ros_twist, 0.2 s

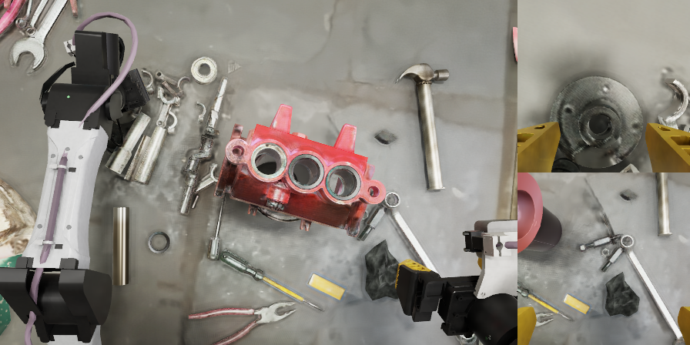R 272 -269 314, 45 2 -89, 2 -100 -1, 94. L 579 222 52, 36 13 -92, 34 -94 0, 59. Camera 349 9 808, 9 -8 -99, -2 -100 7

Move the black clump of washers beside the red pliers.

right_twist: {linear: {x: 0.000, y: 0.000, z: 0.000}, angular: {x: 0.00, y: 0.00, z: 0.00}}
right_gripper: {position: 0.094}
left_twist: {linear: {x: -0.006, y: -0.001, z: -0.033}, angular: {x: 0.00, y: 0.02, z: 0.00}}
left_gripper: {position: 0.060}
